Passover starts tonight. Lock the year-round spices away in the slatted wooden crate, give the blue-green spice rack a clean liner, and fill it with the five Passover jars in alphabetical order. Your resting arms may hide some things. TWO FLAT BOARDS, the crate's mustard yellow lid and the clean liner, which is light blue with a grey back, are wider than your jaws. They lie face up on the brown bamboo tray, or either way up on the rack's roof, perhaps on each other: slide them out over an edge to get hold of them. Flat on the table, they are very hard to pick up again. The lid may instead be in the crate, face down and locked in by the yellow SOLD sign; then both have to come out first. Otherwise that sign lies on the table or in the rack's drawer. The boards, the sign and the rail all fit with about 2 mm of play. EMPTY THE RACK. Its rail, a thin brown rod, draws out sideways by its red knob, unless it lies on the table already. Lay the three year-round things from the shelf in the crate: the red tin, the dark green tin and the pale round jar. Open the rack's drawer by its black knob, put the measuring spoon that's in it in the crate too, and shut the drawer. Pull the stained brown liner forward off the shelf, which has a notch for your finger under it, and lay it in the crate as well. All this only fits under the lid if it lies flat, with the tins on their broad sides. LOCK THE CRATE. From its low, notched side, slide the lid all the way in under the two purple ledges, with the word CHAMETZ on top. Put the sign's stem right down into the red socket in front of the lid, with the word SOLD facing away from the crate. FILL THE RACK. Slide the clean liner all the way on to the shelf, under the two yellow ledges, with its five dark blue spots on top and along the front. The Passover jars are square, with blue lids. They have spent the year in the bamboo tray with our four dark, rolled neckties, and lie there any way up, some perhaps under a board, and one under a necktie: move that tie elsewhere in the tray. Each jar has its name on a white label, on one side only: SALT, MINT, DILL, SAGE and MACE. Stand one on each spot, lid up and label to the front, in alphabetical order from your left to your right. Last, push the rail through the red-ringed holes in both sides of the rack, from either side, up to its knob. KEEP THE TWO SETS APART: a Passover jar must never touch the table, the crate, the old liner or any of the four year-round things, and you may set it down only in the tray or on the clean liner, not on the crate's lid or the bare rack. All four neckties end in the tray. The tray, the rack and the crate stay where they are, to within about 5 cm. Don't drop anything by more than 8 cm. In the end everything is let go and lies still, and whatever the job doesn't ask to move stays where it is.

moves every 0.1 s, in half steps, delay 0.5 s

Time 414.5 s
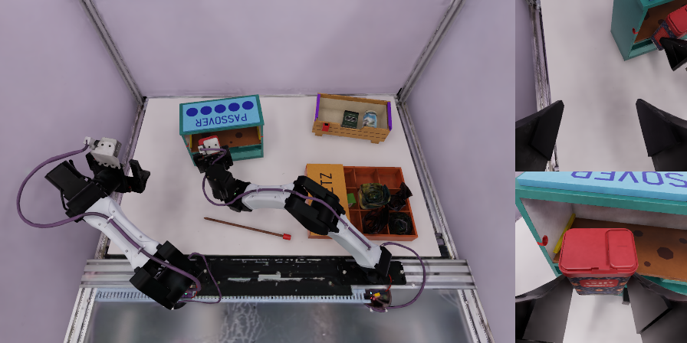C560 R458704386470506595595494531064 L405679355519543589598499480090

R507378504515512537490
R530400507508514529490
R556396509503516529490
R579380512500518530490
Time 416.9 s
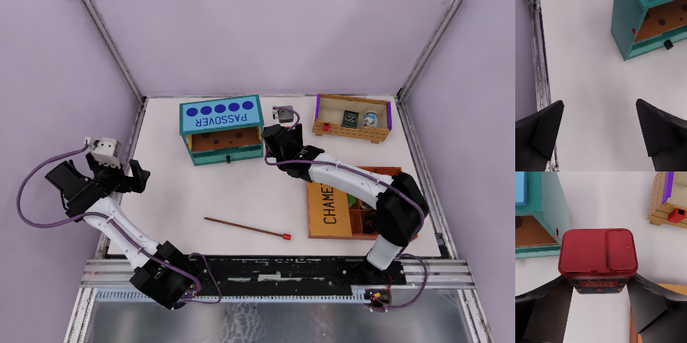C560 R520693389499549587600492505064 L405679355519543589598499480090

R540390561518506523490
R532394559520506522490
R535402563519504519490
R531412566519502516490
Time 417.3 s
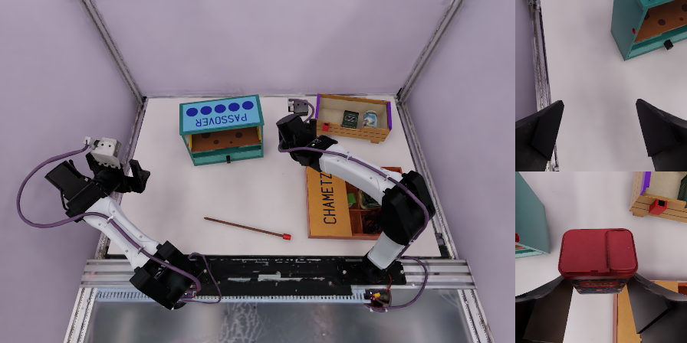C560 R531695393504557582600492500064 L405679355519543589598499480090

R541418573518502514490
R531422570520502510490
R530436576516502508490
R528444580514500507490
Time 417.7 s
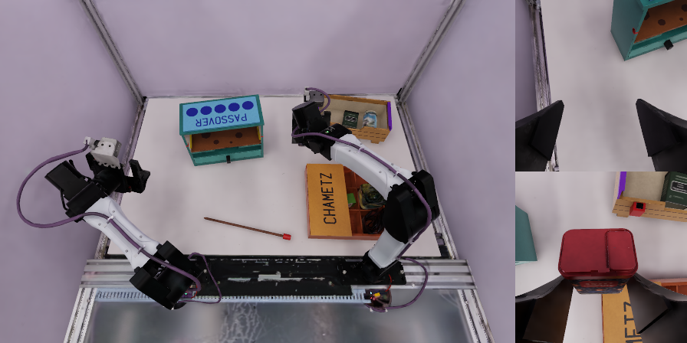C560 R541692397507562578600496494064 L405679355519543589598499480090

R536446591514500507490
R530442581520500506490
R528444584521500504490
R524448589521498504490
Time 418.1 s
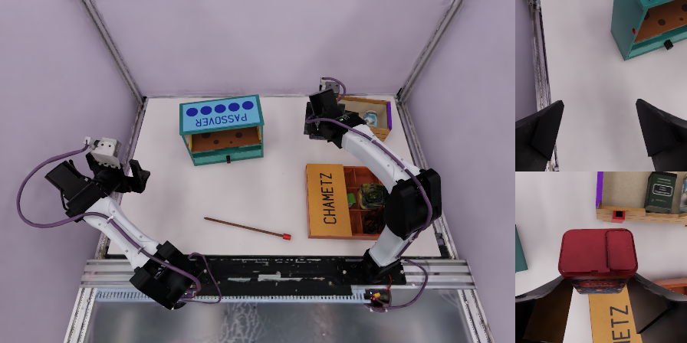C560 R551690402509566575599498490064 L405679355519543589598499480090

R529448605521498504490
R527448595521500502490
R527452595521500502490
R521454599521498502490
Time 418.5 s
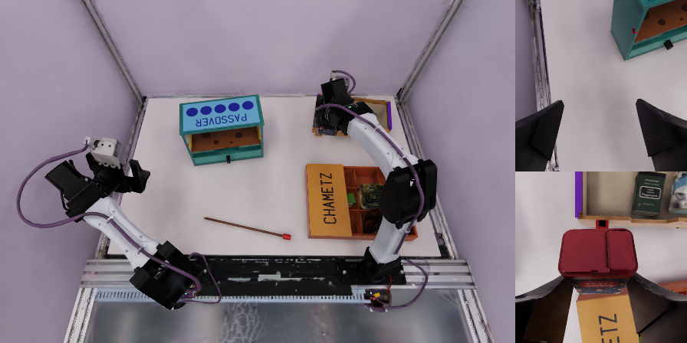C560 R560694409512571569599498486064 L405679355519543589598499480090

R519452607524496501490
R516454608527498500490
R510456598527496500490
R501450589527496500490
